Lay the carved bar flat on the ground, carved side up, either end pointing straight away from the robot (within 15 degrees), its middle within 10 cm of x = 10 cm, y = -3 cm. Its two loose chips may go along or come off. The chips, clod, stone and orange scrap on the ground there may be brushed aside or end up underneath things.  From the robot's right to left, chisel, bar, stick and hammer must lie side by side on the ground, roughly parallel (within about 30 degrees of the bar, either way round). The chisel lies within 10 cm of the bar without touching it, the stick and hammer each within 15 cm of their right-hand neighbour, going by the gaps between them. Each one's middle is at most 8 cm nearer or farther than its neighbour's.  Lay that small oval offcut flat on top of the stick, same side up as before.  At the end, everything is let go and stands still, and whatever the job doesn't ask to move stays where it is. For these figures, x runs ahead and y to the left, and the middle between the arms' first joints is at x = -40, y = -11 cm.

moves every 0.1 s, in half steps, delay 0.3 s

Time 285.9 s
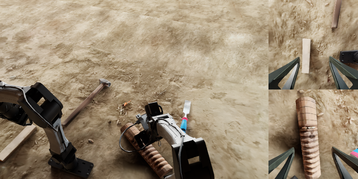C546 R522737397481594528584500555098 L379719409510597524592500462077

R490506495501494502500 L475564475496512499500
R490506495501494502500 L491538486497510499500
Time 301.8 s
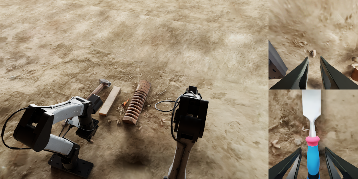C546 R571750428504598519596501471061 L454746406500600501543499590031

L495514491
L496508493
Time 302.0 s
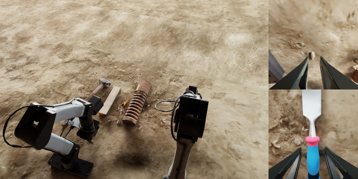C546 R571750428504598519596501471061 L454749406501600501543499590031

L496508493
L496508493
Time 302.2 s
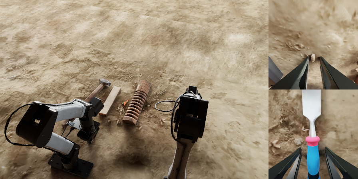C546 R571750428504598519596501471061 L454750406500600501543499590031

L496508493
L496508493
L496508493
R500500500500500500460 L496508493496502501475
R500500500500500500460 L496508493496502501475
R500500500500500500460 L497508497498502501490
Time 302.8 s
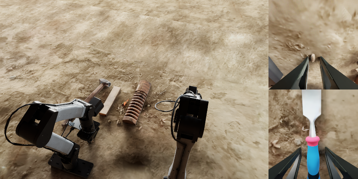C546 R571750428504598519596501471061 L454750406500600501543499590031

R500500500500500500473 L497508497
R500500500500498500473 L497508497
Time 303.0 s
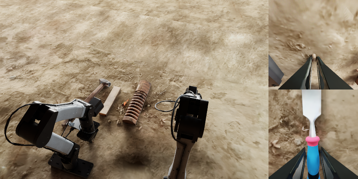C546 R571750428504598519596501471034 L454750406500600500543500590013

R500500500500498500473 L497508497
R500480500 L497482497496504501500
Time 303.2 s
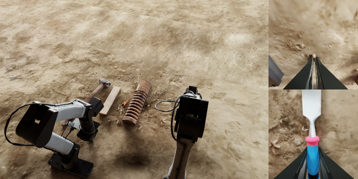C546 R571750428504598519596501471028 L454750406500600500543500590009

R498462501 L497458497496506501500
R489434512 L508424531500534500500
R478408524506500498490 L526400580507560496500
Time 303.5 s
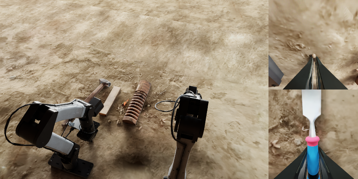C546 R571750428504598519596501471028 L454750405500600500543500590009

R450410552509502497490 L539424626507586496500
R422416583517504494490 L541462649504602499500
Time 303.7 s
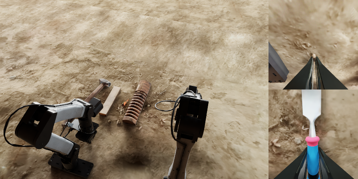C546 R571749427504599516596501471028 L453748403498600496545504589009

R405436596518506496490 L541488657501612502500
R401464589512508498490 L542492665502616499500
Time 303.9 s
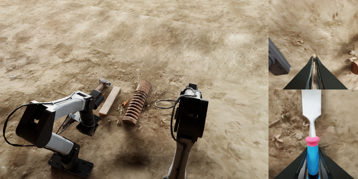C546 R569745427503599512596501471028 L456739410500600499557501582009

R404488578506512500490 L544492671502618499500
R405490576506514498490 L542494672502618499500
